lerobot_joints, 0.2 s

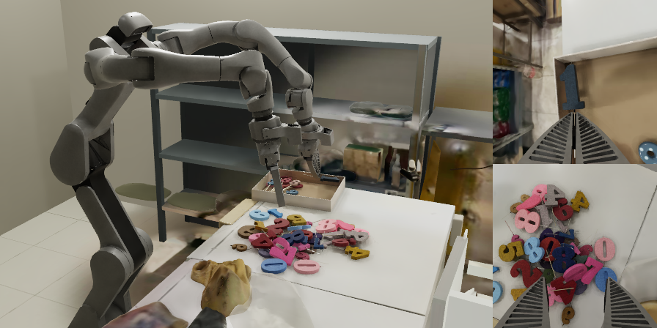R joints 53 -43 -104 -75 137 -73 -39, 599 -223 183, 21 4 -98, 33 -94 4, 89. L joints -59 28 145 -73 -151 45 38, 586 321 50, 16 28 -95, -10 -95 -29, 1. Camera 1018 -1670 832, -32 88 -34, 94 34 0
{"right_j1.pos": 53.3, "right_j2.pos": -43.1, "right_j3.pos": -103.5, "right_j4.pos": -74.6, "right_j5.pos": 136.5, "right_j6.pos": -72.7, "right_j7.pos": -39.0, "right_grip.pos": 74, "left_j1.pos": -59.4, "left_j2.pos": 27.5, "left_j3.pos": 145.1, "left_j4.pos": -73.2, "left_j5.pos": -150.7, "left_j6.pos": 44.9, "left_j7.pos": 37.5, "left_grip.pos": 1}

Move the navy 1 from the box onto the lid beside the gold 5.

{"right_j1.pos": 53.3, "right_j2.pos": -43.1, "right_j3.pos": -103.5, "right_j4.pos": -74.6, "right_j5.pos": 136.5, "right_j6.pos": -72.7, "right_j7.pos": -39.0, "right_grip.pos": 75, "left_j1.pos": -63.9, "left_j2.pos": 28.4, "left_j3.pos": 145.0, "left_j4.pos": -74.8, "left_j5.pos": -152.9, "left_j6.pos": 47.6, "left_j7.pos": 39.3, "left_grip.pos": 0}
